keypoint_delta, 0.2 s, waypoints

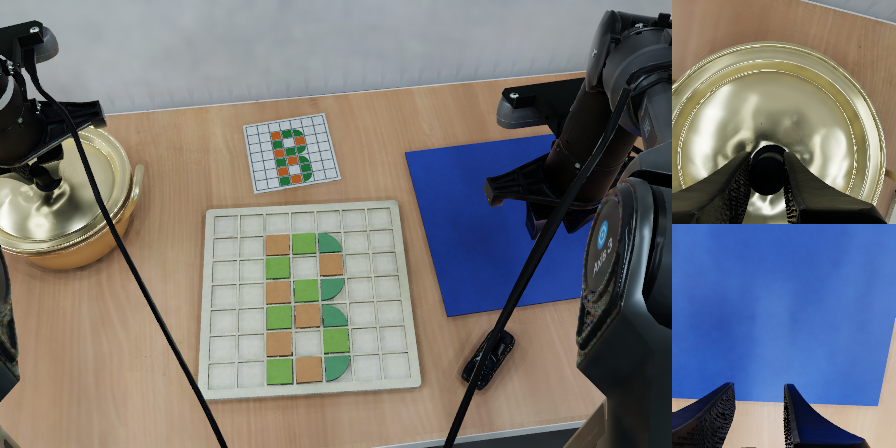R 218 573 349, -1 100 -2, 99 1 16, 34. L -302 550 398, -7 98 18, 94 0 34, 22. Camera 655, 0 86 52, 100 0 0

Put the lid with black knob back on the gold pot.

R500500500 L500504500490499497510500504
